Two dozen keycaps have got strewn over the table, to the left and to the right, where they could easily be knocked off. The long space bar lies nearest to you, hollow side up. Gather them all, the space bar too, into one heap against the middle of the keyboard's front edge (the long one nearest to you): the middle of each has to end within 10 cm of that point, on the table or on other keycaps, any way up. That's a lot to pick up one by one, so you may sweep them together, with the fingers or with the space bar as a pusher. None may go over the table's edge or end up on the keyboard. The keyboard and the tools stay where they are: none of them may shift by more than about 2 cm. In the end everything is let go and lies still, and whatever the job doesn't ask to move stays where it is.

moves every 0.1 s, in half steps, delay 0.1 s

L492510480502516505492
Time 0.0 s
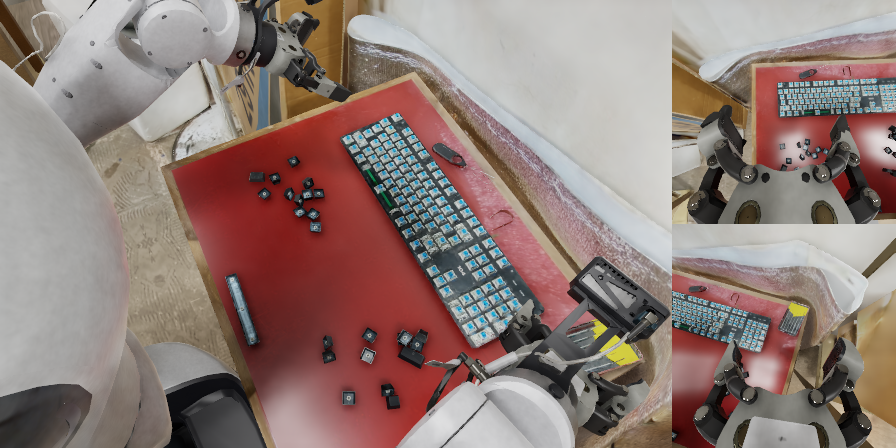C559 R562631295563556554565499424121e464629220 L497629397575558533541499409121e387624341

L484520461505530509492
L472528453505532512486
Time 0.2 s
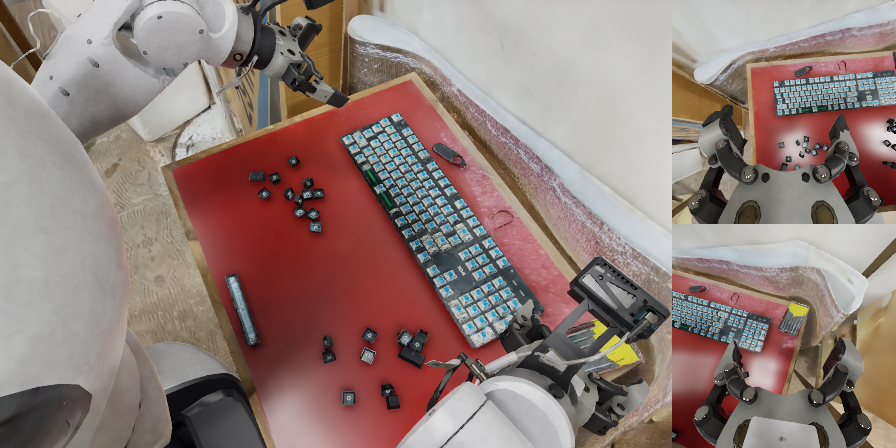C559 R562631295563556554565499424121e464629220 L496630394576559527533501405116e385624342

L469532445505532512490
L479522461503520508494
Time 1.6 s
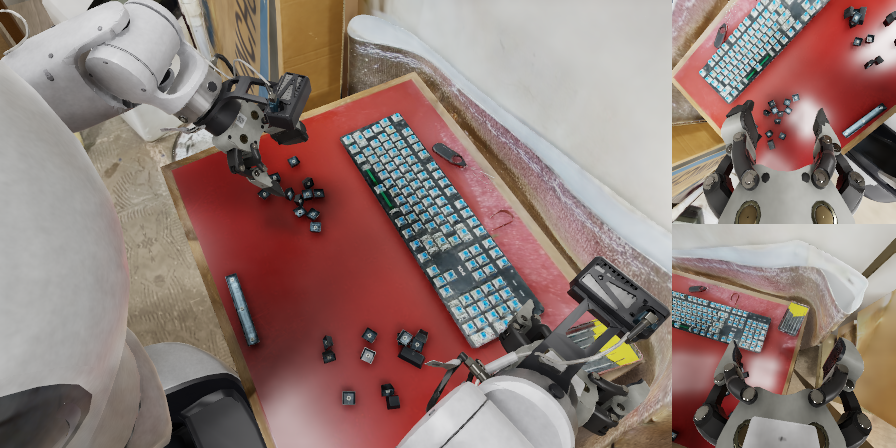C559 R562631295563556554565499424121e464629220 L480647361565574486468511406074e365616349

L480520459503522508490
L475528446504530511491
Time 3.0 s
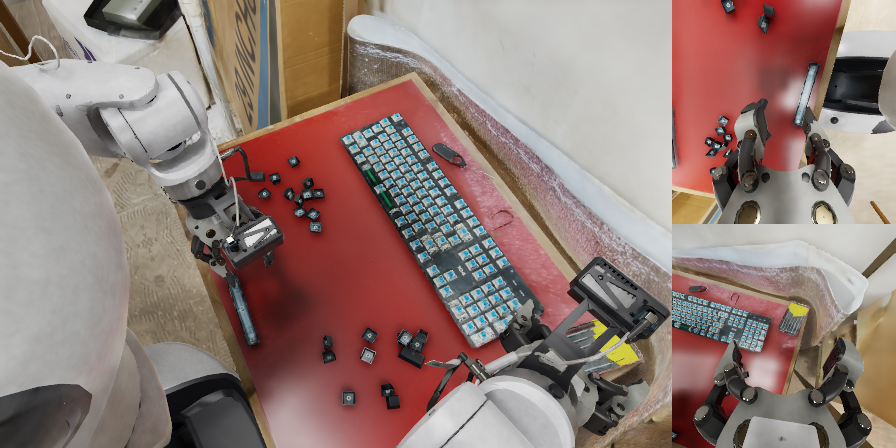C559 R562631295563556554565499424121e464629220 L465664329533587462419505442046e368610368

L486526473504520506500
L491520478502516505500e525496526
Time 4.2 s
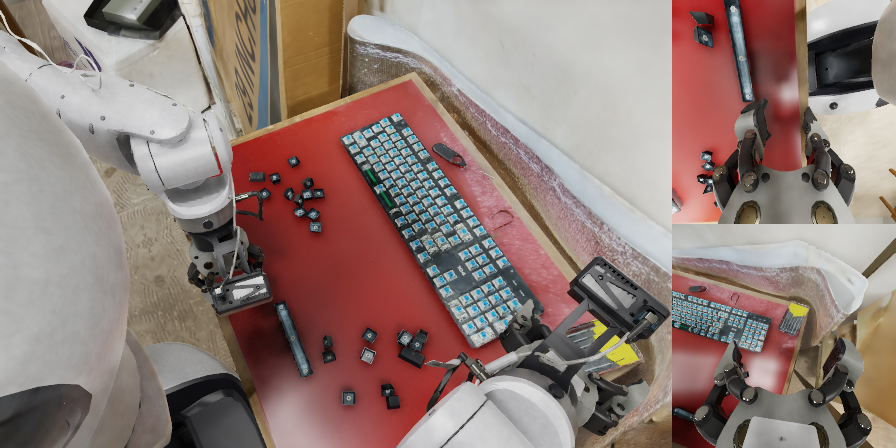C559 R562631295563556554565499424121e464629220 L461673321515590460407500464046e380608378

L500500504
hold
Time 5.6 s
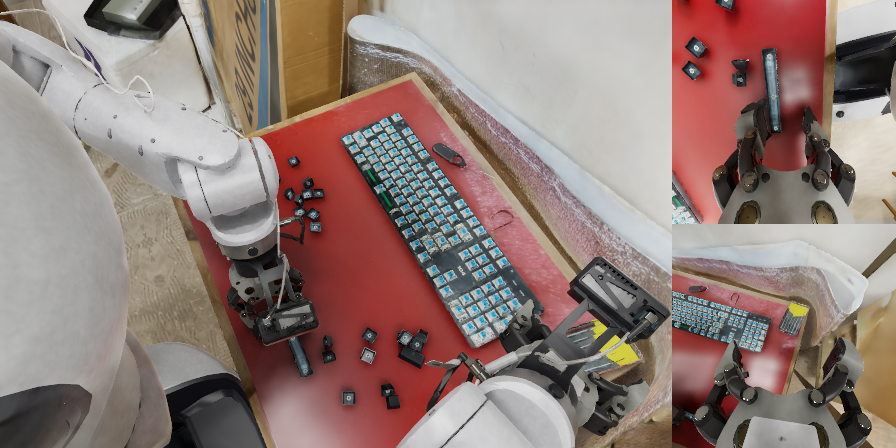C559 R562631295563556554565499424121e464629220 L476675313515590460406500465046e397613375

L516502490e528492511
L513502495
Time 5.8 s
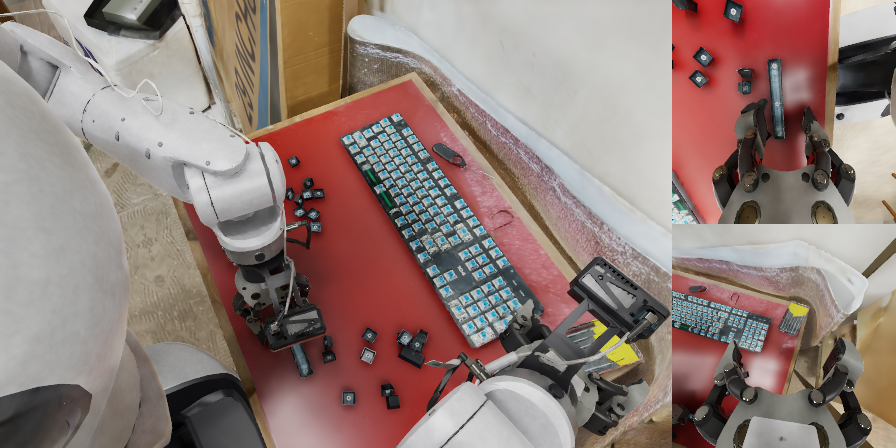C559 R562631295563556554565499424121e464629220 L477675311515590460406500465046e400613375

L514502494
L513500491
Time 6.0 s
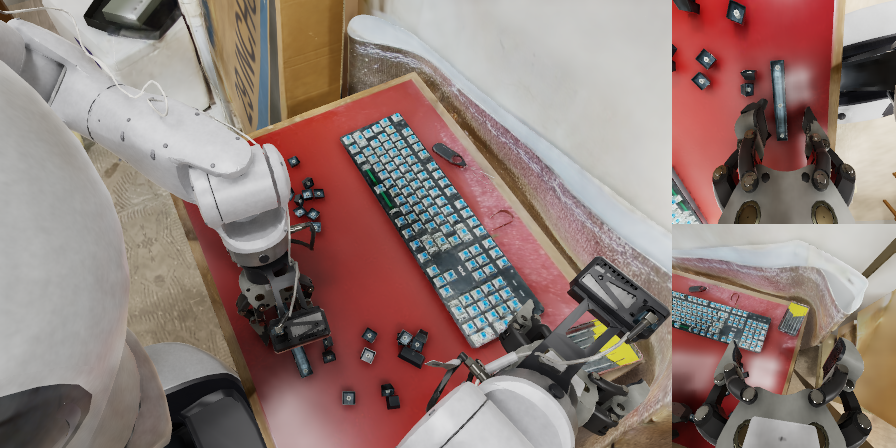C559 R562631295563556554565499424121e464629220 L479675311515590460406500465046e402613375

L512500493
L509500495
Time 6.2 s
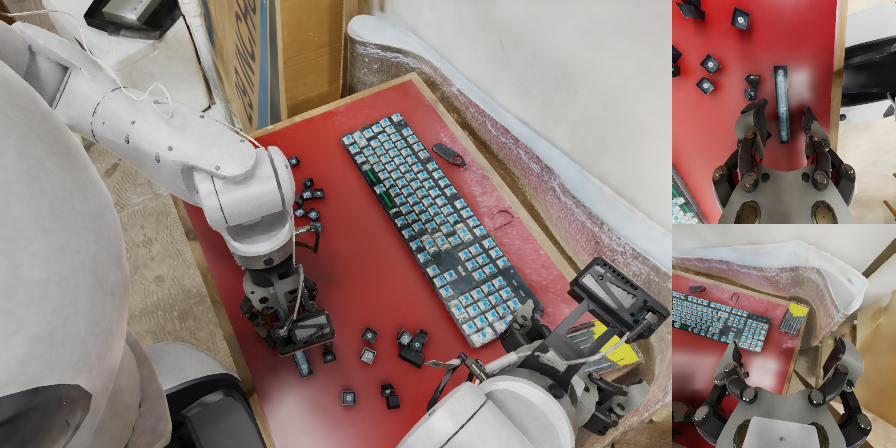C559 R562631295563556554565499424121e464629220 L480675310515590460406500465046e403613375

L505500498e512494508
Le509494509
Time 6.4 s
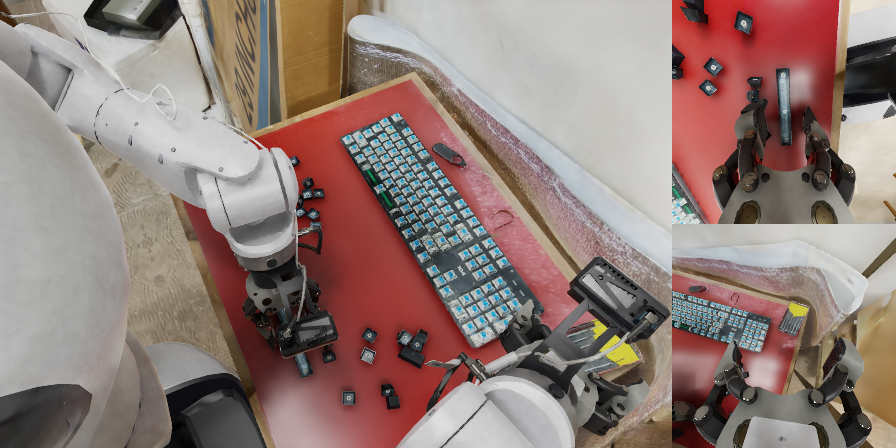C559 R562631295563556554565499424121e464629220 L481675309515590460406500465046e404613375

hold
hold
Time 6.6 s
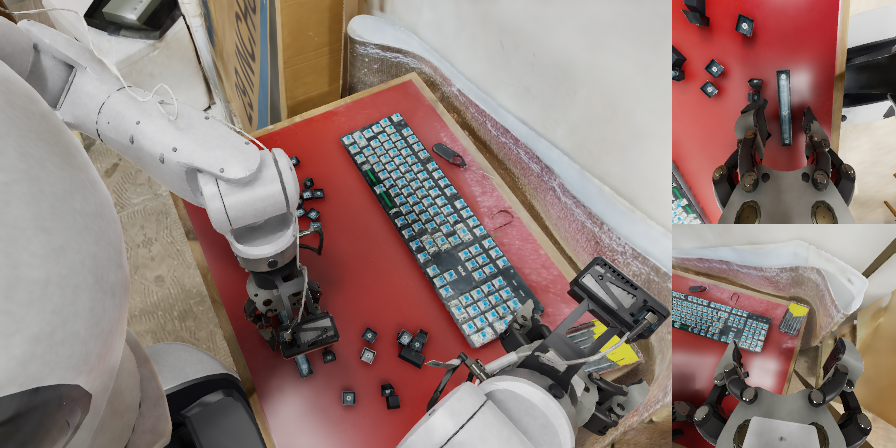C559 R562631295563556554565499424121e464629220 L481675309515590460406500465046e405613375

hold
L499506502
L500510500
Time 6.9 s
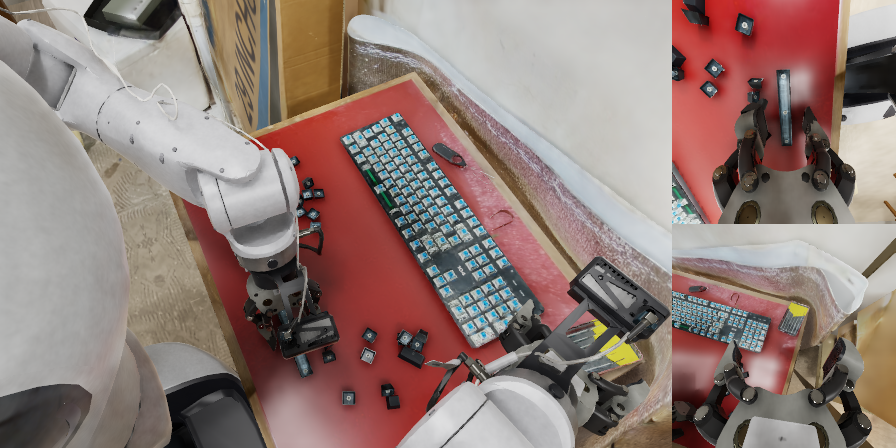C559 R562631295563556554565499424121e464629220 L481675309515590460406500465046e405613375

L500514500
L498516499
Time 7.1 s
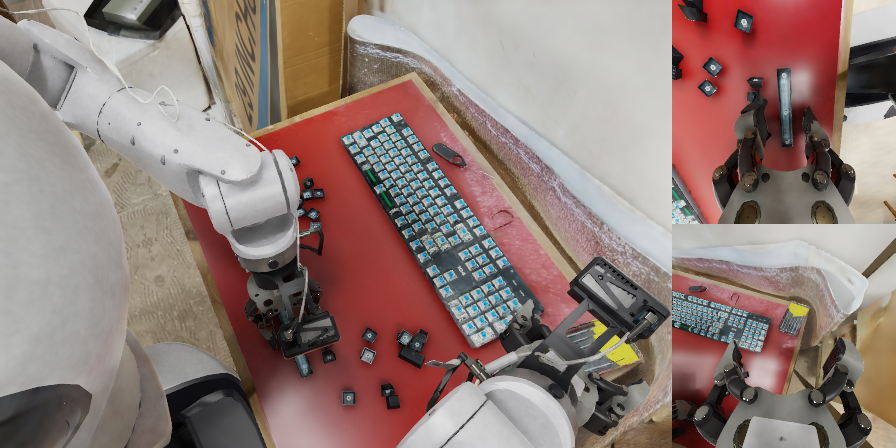C559 R562631295563556554565499424121e464629220 L481676310515590460406500465046e405613375

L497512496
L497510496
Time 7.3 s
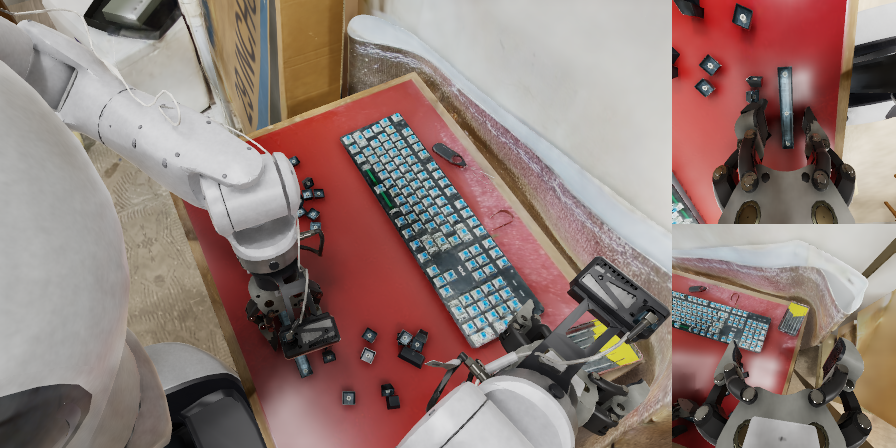C559 R562631295563556554565499424121e464629220 L481678310515590460406500465046e405613375

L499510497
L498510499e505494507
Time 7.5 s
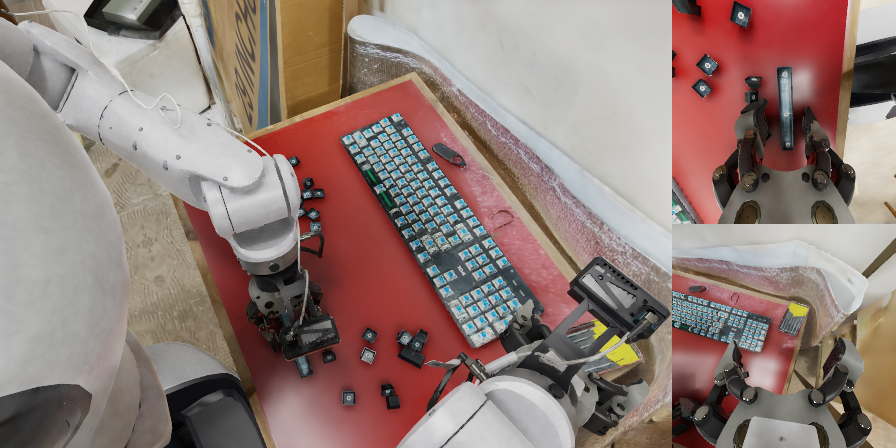C559 R562631295563556554565499424121e464629220 L481678310515590460406500465046e405613375

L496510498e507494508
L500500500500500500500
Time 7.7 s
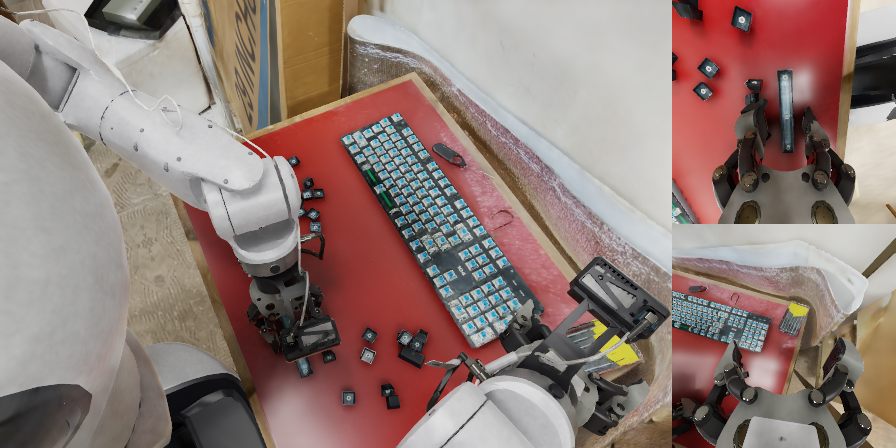C559 R562631295563556554565499424121e464629220 L482678309516590459406501465046e405612375

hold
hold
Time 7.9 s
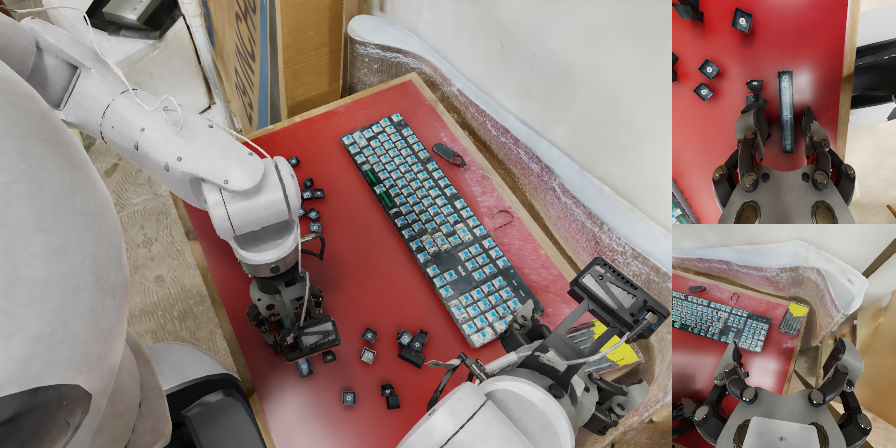C559 R562631295563556554565499424121e464629220 L482678309516590459406500465046e405612376

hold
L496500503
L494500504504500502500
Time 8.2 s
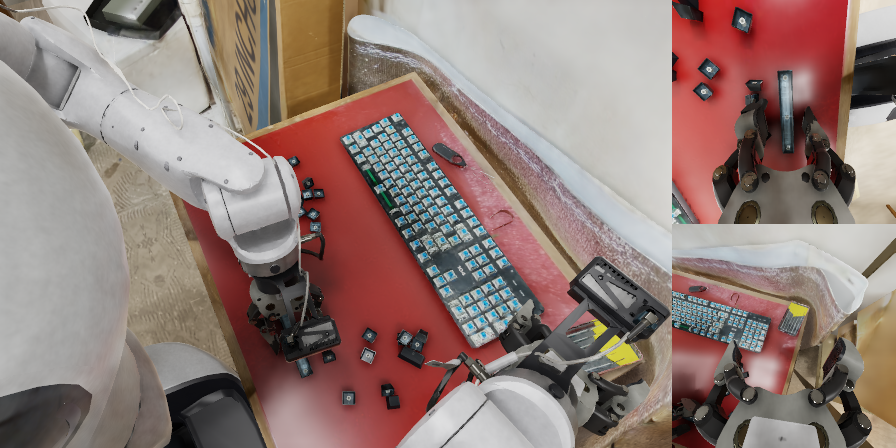C559 R562631295563556554565499424121e464629220 L482678309516590459406500465046e405612376

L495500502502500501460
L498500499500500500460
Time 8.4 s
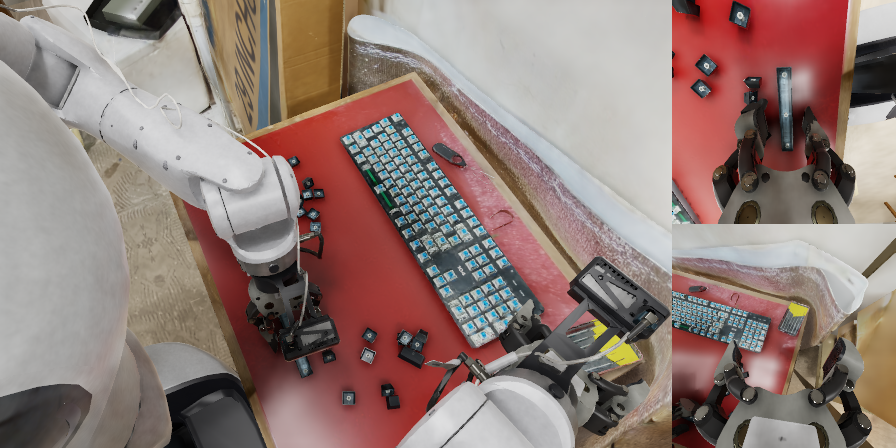C559 R562631295563556554565499424121e464629220 L481678309515590460406500465039e405612376

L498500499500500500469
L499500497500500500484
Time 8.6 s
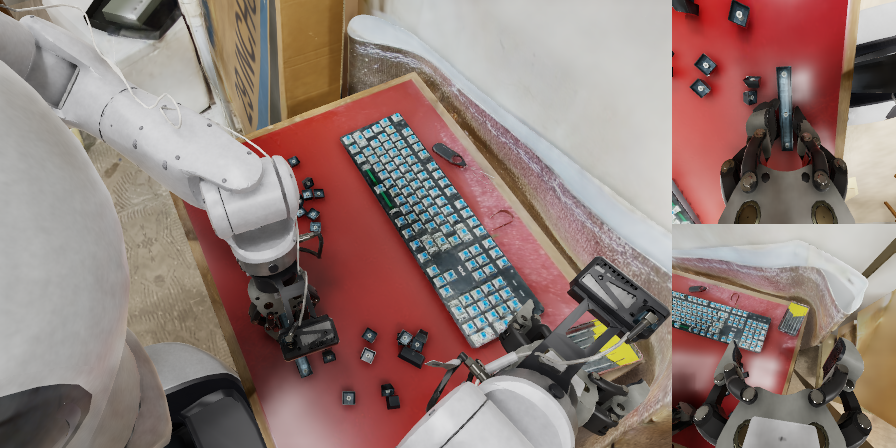C559 R562631295563556554565499424121e464629220 L481679310515590460406500465018e405612376

L499500497500500500484
L499498497500500500484
hold
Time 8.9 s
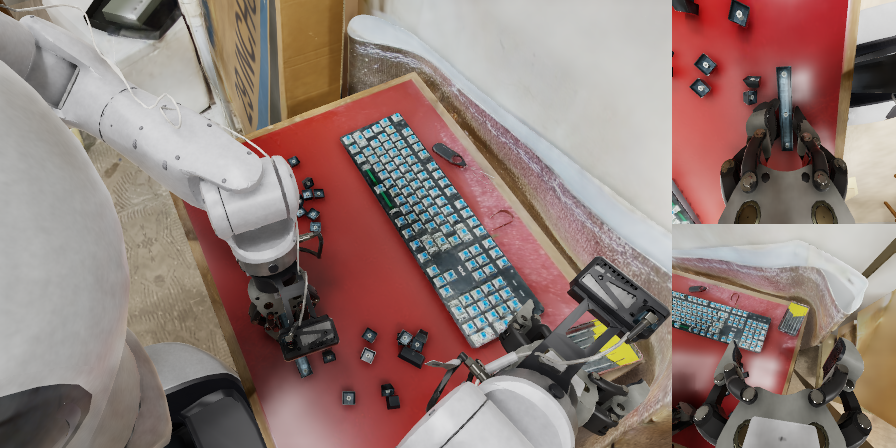C559 R562631295563556554565499424121e464629220 L481679310515591460407500464018e405612376

hold
hold
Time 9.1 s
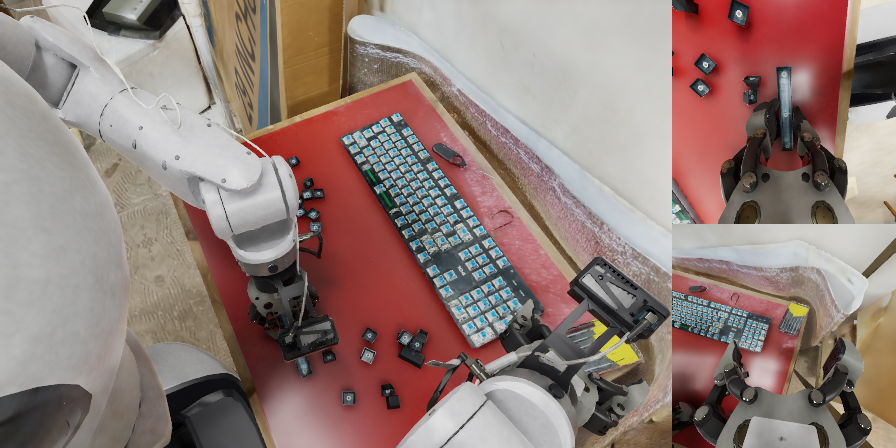C559 R562631295563556554565499424121e464629220 L481678310515591461407500464018e405612376

hold
L501472498500496500490
L500442500500492500490
L519452485498484499490
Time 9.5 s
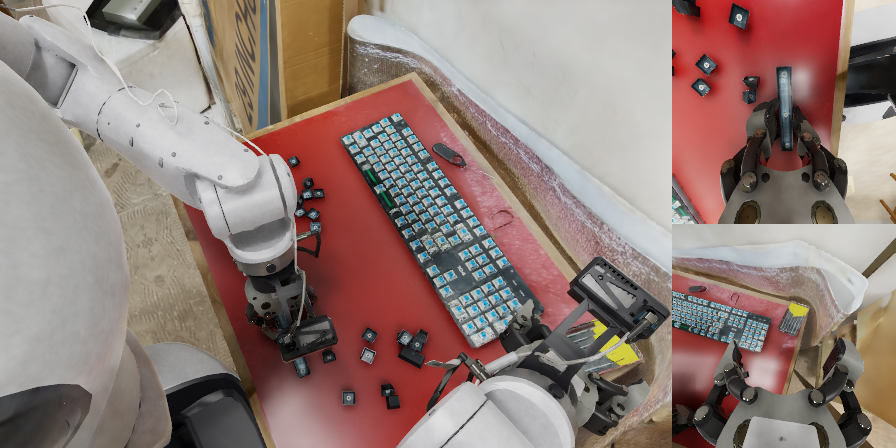C559 R562631295563556554565499424121e464629220 L480675309515591461407499463018e405612376

L534476472499478497490
L538486454499472497490
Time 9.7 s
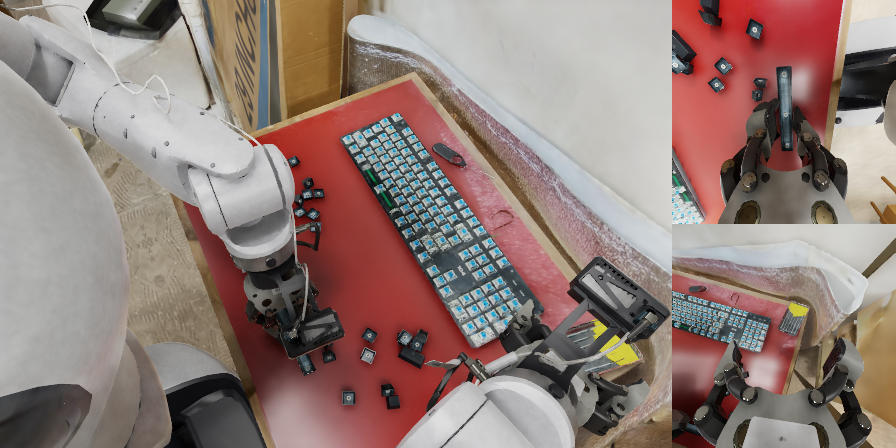C559 R562631295563556554565499424121e464629220 L482671307518591462410500456018e406612375

L541490449500468500490
L543490443497468501490
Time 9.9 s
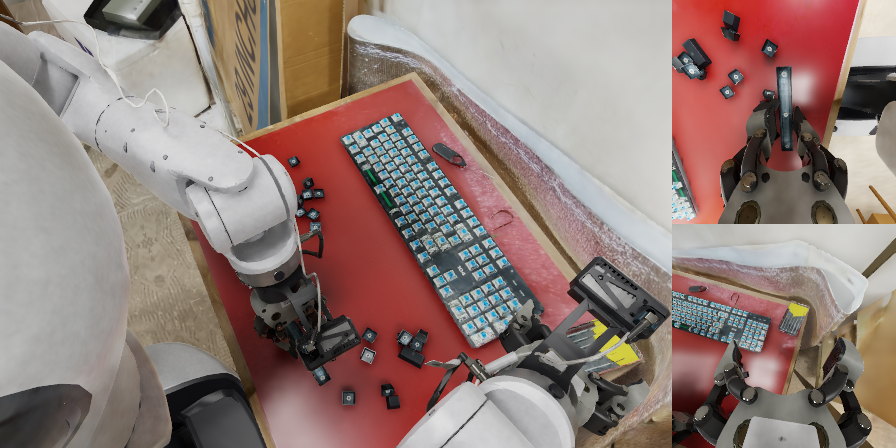C559 R562631295563556554565499424121e464629220 L487670303523591465416500446018e408615370

L543492443498468499490
L542498442500468500490e539514448
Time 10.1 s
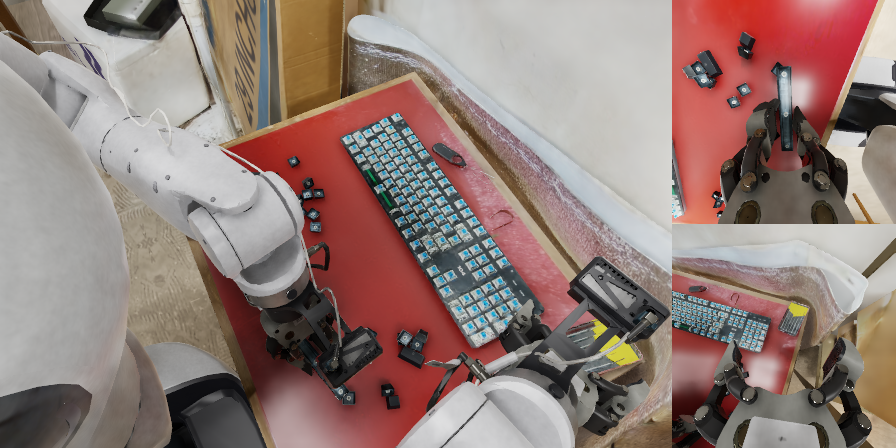C559 R562631295563556554565499424121e464629220 L492669297528590468424500435018e411617364

L540502442499468502490e542510447
L540504450500470500490
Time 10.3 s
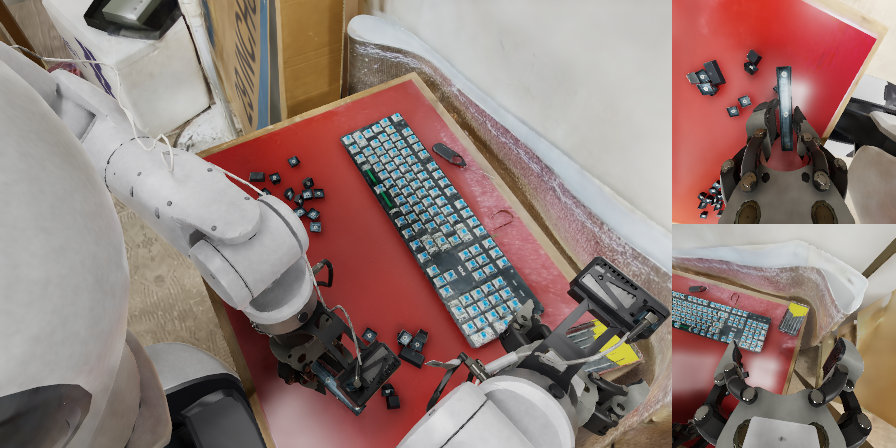C559 R562631295563556554565499424121e464629220 L496669291531591471433499426018e415619359

L535506457501474498490
L525508463500480500490
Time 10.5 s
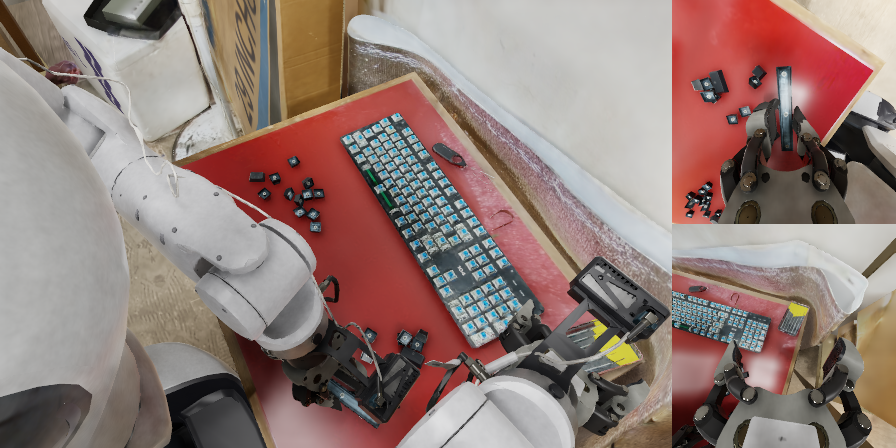C559 R562631295563556554565499424121e464629220 L500669287535590475441500419018e418620353

L519506471499486502490
L517506479500488500490e522496482
